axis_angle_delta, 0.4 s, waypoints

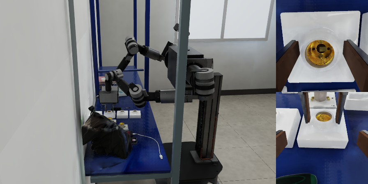R 546 -97 73, 3 86 -51, 100 -3 0, 73. L 549 -24 46, -1 -20 -98, -100 7 -1, 45. Camera 526 1773 847, -10 -93 -34, -99 11 0

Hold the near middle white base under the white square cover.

right position: 0.0 0.0 0.0; rotation: -0.02 -0.90 0.44 0.1; gripper: 7.4
left position: -0.1 -0.1 -0.1; rotation: -0.05 0.85 0.53 0.9; gripper: 7.4
